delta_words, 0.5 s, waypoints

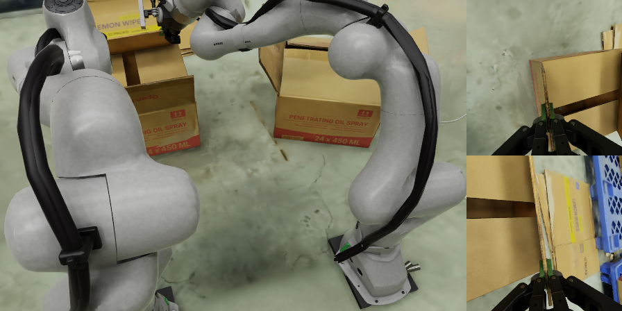R -214 767 1020, -47 77 44, -21 -58 79, 5. L -362 746 721, -16 96 23, -25 -26 93, 5. Camera 1091, 0 81 58, 100 0 0

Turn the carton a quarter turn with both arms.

R right 33 up 14 near 29 tipnear 8 cw 20 tipright 1 close 5 L left 65 up 4 away 34 tipnear 3 cw 20 tipright 1 close 5
